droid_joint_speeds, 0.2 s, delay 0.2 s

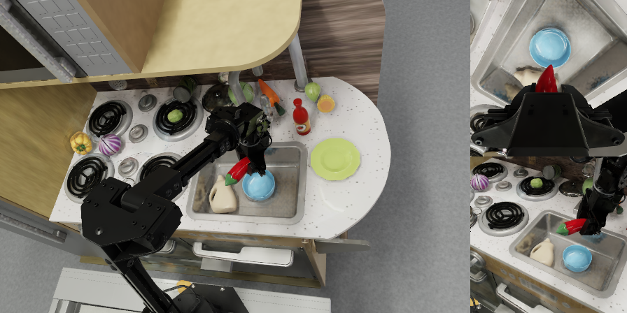R joints -17 16 16 16 64 26, 310 -49 82, -4 23 -97, -76 -64 -12, 26. Camera 5 -251 702, 43 32 -84, 17 -95 -27

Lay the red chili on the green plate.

[-0.40, 0.87, -1.30, -0.14, 0.56, -0.27, 1.00]
